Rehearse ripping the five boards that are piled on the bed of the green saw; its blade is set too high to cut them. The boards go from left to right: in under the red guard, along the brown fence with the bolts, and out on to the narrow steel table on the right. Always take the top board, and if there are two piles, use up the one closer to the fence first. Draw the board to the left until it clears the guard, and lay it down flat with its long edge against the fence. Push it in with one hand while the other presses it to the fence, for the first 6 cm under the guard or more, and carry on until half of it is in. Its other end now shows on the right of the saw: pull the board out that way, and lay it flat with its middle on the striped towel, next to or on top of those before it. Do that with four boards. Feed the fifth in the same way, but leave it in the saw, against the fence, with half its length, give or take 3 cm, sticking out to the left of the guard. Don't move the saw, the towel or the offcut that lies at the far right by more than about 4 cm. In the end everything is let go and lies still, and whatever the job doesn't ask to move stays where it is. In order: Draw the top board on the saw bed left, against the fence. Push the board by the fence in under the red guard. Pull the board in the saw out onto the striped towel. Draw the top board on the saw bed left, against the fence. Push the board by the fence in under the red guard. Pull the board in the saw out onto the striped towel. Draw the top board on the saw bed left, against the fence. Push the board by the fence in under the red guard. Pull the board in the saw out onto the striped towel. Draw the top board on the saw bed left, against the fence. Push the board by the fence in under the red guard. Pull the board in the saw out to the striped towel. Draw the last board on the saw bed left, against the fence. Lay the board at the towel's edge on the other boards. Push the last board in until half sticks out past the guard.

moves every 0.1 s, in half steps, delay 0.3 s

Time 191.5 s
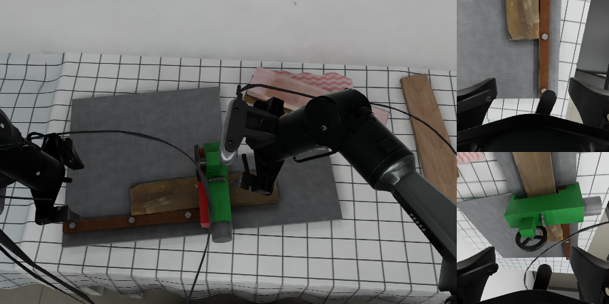C565 R501669327452586518485512402089 L431686318523597502510500400090

R522504496
R516504495
R510504495
R506504496
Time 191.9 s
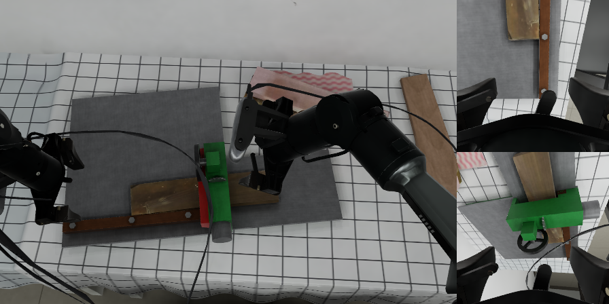C565 R504669327452586517484511402089 L431686318523597502510500400090

R504504496
R504504496
R504502498
hold
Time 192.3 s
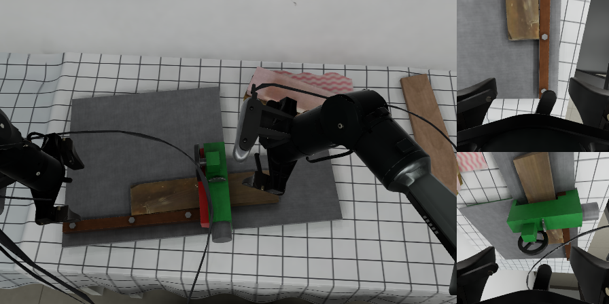C565 R504669327452586517484511402089 L431686318523597502510500400090

hold
hold
hold
hold
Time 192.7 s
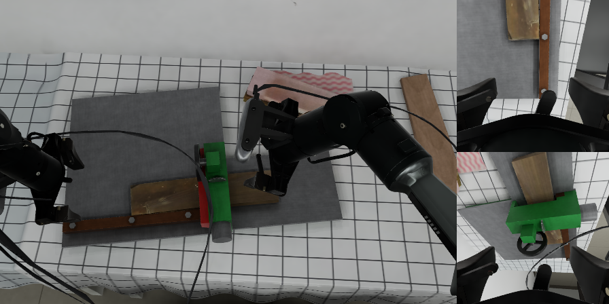C565 R505669326451586517484510402089 L431686318523597502510500400090

hold
hold
hold
hold
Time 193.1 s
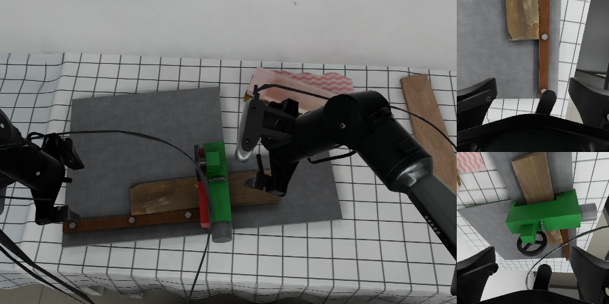C565 R505669326451586517484510402089 L431686318523597502510500400090

hold
hold
hold
hold
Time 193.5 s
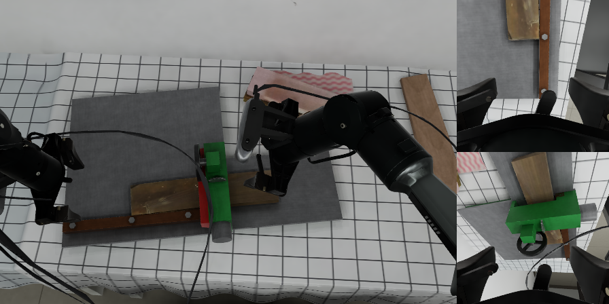C565 R505669326451586517484510402089 L431686318523597502510500400090

hold
hold
hold
hold
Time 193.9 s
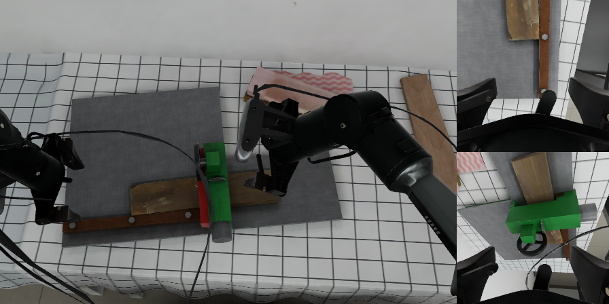C565 R505669326451586517484510402089 L431686318523597502510500400090

done
